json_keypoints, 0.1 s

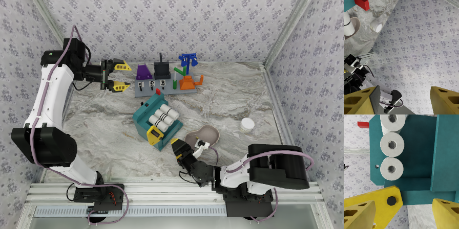R 168 -8 129, 81 58 -14, -6 -16 -99, 55. L 336 156 353, 13 -94 -31, 56 -19 81, 49. Camera -112 -3 855, 50 1 -86, 0 -100 -1
{"right": {"points": [71.7, -77.5, 146.1, 170.7, -2.5, 166.1, 166.1, -14.5, 91.7]}, "left": {"points": [319.7, 269.3, 390.4, 355.0, 149.9, 380.9, 316.4, 162.9, 325.1]}}

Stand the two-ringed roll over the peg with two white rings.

{"right": {"points": [79.7, -69.5, 145.2, 186.1, -9.7, 175.6, 178.0, -4.9, 100.4]}, "left": {"points": [319.5, 269.1, 390.2, 355.0, 149.6, 381.0, 316.0, 162.8, 324.5]}}
